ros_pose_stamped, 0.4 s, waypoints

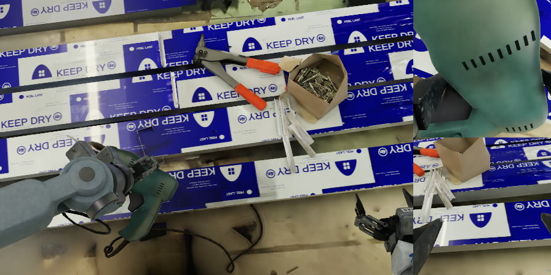R 306 -340 231, 80 19 -57, 22 -97 0, 101. L 279 176 162, 19 -19 -96, 70 -66 27, 90. Camera 136 12 1331, 21 3 -98, 12 -99 0
right_pose: {position: {x: 0.3061, y: -0.3401, z: 0.2308}, orientation: {x: -0.880, y: -0.098, z: -0.461, w: 0.054}}
right_gripper: {position: 0.1014}
left_pose: {position: {x: 0.2791, y: 0.1762, z: 0.1616}, orientation: {x: 0.909, y: 0.393, z: 0.050, w: 0.128}}
left_gripper: {position: 0.0895}

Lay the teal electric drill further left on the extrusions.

left_pose: {position: {x: 0.2641, y: 0.2881, z: 0.1562}, orientation: {x: 0.879, y: 0.455, z: 0.069, w: 0.129}}
left_gripper: {position: 0.0730}
